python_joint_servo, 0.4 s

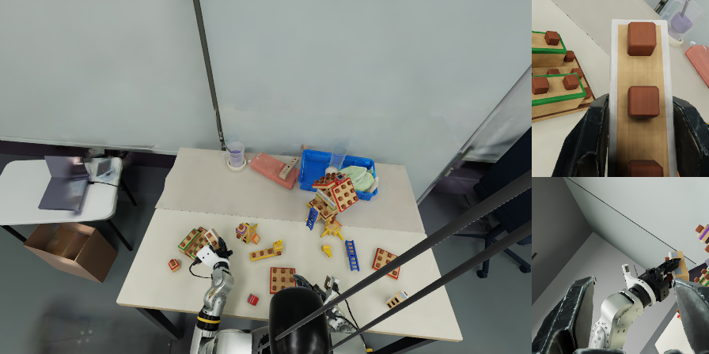R joints 18 -23 9 -26 80 23 43, 207 -41 172, 53 73 43, 61 2 -79, 49. L joints -6 28 4 -28 -70 17 48, 346 239 132, 92 29 -26, 39 -75 53, 32. Camera -103 78 1016, 66 -1 -75, 2 -100 3
right.servo_j([0.307, -0.397, 0.152, -0.461, 1.404, 0.406, 0.746])
right.gripper.move(0.049)
left.servo_j([-0.099, 0.483, 0.062, -0.493, -1.222, 0.304, 0.834])
left.gripper.move(0.032)

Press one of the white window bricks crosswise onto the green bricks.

left.servo_j([-0.402, 0.543, 0.086, -0.181, -1.350, 0.468, 1.165])
left.gripper.move(0.000)
